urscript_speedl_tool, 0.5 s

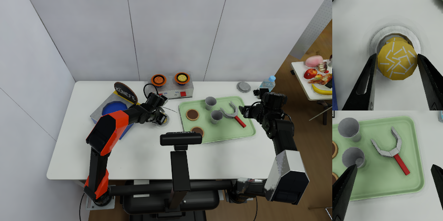R 384 727 474, -1 65 76, 100 0 1, 86. L -19 889 526, 33 82 46, 81 1 -59, 47. Camera 955, 1 85 53, 100 -1 0

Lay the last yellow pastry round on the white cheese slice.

speedl(in_tool([0.000, 0.000, 0.000, 0.00, 0.00, 0.00]), a=5) # right
rq_move(23) # right
speedl(in_tool([-0.019, 0.001, 0.048, -0.02, -0.02, 0.01]), a=5) # left
rq_move(134) # left
